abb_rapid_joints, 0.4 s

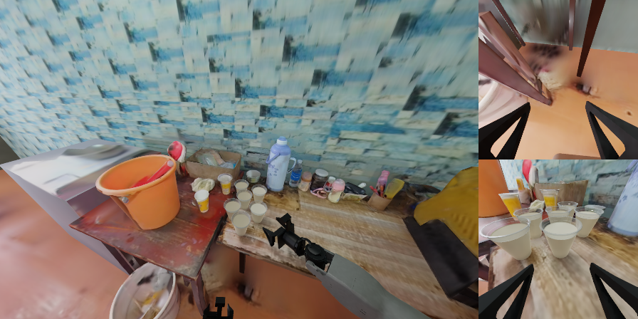R joints -8 -46 38 113 -42 -13 -9, 562 -96 71, 80 55 -25, 56 -83 1, 89. L joints -26 5 -14 -85 2 8 -18, 376 162 -301, 79 10 -61, 1 -99 -14, 90. Torso joints -392. Base. Camera 148 60 657, 88 0 -48, 0 -100 0
T_ROB_R: MoveAbsJ [-8.3,-46.4,38.4,113.5,-42.3,-12.7,-8.8], vmax, fine, tool0;
T_ROB_R: g_MoveTo 88.8;
T_ROB_L: MoveAbsJ [-25.8,4.5,-13.6,-85.5,1.6,7.9,-18.1], vmax, fine, tool0;
T_ROB_L: g_MoveTo 89.5;
Set_torso [-391.5];
Set_base [0.0,0.0,0.0];

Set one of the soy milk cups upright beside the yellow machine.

T_ROB_R: MoveAbsJ [-8.6,-45.5,38.2,111.2,-41.3,-11.0,-6.6], vmax, fine, tool0;
